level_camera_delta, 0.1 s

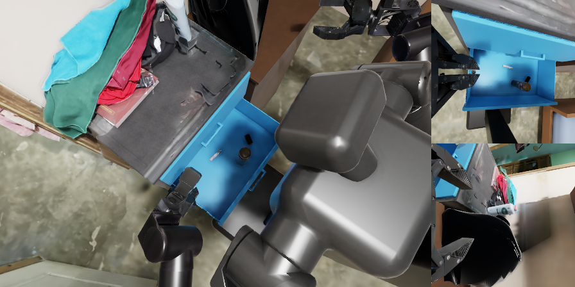R 297 633 590, -93 25 27, 28 1 96, 103. L -85 899 76, 20 92 33, 83 2 -56, 10. Camera 835, 0 96 27, 100 0 0

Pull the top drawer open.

L499448490506492495490
